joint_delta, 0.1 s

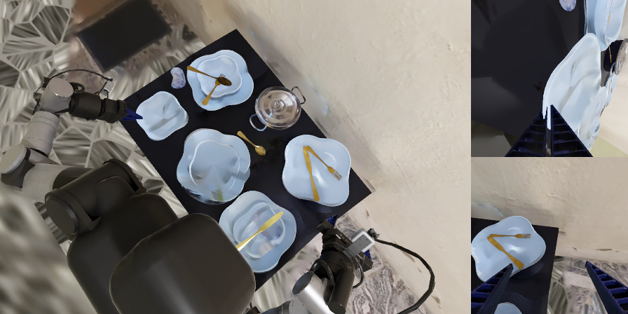R joints -10 -6 -7 -139 -15 88 -92, 433 -217 218, 80 14 -59, 14 -99 -4, 103. L joints 34 46 37 -70 113 75 101, 143 530 80, 61 -34 -71, 60 -39 70, 6. Camera 164 -13 1098, 15 19 -97, 78 -62 0

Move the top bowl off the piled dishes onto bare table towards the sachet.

L488488504541502486510494
